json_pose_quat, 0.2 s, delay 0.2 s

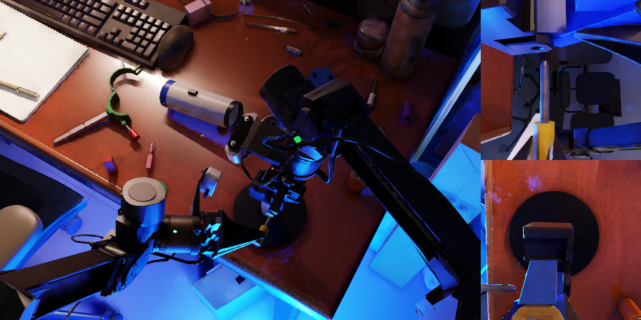R 361 -42 150, 9 20 -98, 91 -42 0, 24. L 285 1 117, 7 -98 -21, -13 -22 97, 12. Camera 2 -4 879, 48 4 -88, 2 -100 -3
{"right": {"position": [0.361, -0.042, 0.150], "rotation": [0.061, -0.837, -0.536, -0.093], "gripper": 0.024}, "left": {"position": [0.285, 0.001, 0.117], "rotation": [0.625, 0.777, -0.029, 0.067], "gripper": 0.012}}

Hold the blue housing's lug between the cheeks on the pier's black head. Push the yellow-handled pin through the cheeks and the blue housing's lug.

{"right": {"rotation": [0.061, -0.836, -0.537, -0.094], "gripper": 0.000}, "left": {"position": [0.288, 0.000, 0.114], "rotation": [0.621, 0.780, -0.026, 0.066], "gripper": 0.000}}
